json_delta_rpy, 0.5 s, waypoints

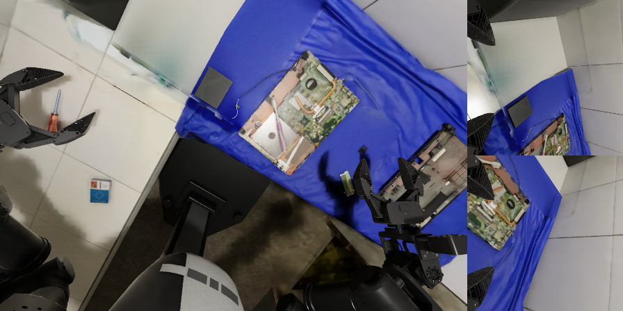R 520 -230 206, 70 50 -52, 55 -83 -7, 92. L 275 436 239, 75 -33 -58, -41 -91 -1, 92. Camera 433 153 709, -21 -14 -97, 54 -84 0

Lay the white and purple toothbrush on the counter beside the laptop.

{"right": {"position": {"x": -28.2, "y": 158.7, "z": -83.9}, "rotation": {"roll": -6.6, "pitch": 9.0, "yaw": 8.9}}}
